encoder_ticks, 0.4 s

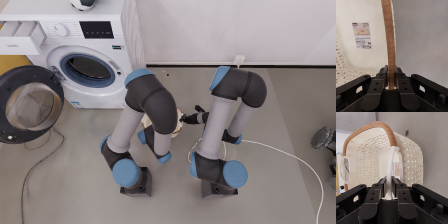R joints -196 -40 141 -191 -39 -6, 424 -35 207, 21 74 -64, -8 -64 -77, 7. L joints -234 -56 152 -183 -73 41, 333 143 196, 20 21 -96, -98 11 -18, 8. Camera -153 42 1373, 48 2 -87, 1 -100 -1
-184,1590,3657,-129,1600,1982,7,-611,1415,3778,-35,1217,2514,8

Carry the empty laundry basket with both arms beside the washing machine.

-246,1578,3664,-56,1596,1887,0,-656,1427,3745,1,1212,2466,0
